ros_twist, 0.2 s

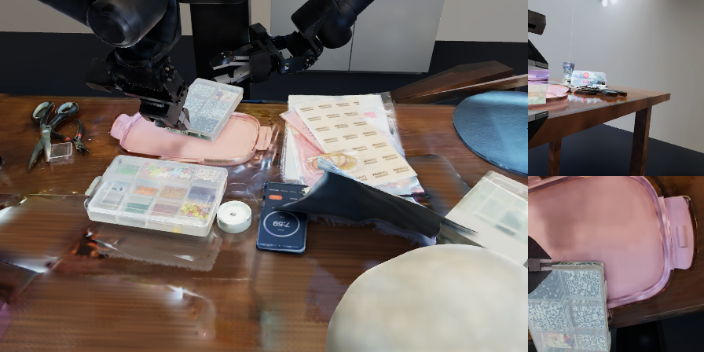R 283 -43 54, -52 17 -84, -78 31 55, 0. L 65 10 45, 39 -92 -7, -12 3 -99, 40. Camera 1117 117 613, -77 0 -64, 0 100 0

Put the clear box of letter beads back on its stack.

right_twist: {linear: {x: 0.055, y: -0.062, z: 0.138}, angular: {x: -0.01, y: -0.07, z: 0.01}}
right_gripper: {position: 0.013}
left_twist: {linear: {x: -0.002, y: -0.003, z: -0.031}, angular: {x: -0.07, y: 0.01, z: 0.08}}
left_gripper: {position: 0.040}
